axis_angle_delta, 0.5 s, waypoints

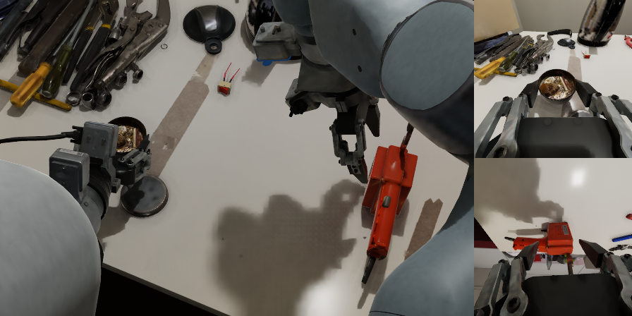R 589 -170 100, -2 -36 -93, 100 -2 -2, 81. L 570 182 44, 90 7 -44, 7 -100 0, 64. Camera -17 -152 952, 54 15 -83, 27 -96 0

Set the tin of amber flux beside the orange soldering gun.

right position: -6.2 1.9 6.5; rotation: 0.69 -0.49 0.54 20.2; gripper: 8.1
left position: 2.2 -17.3 -0.5; rotation: 0.00 -0.04 -1.00 5.8; gripper: 5.3
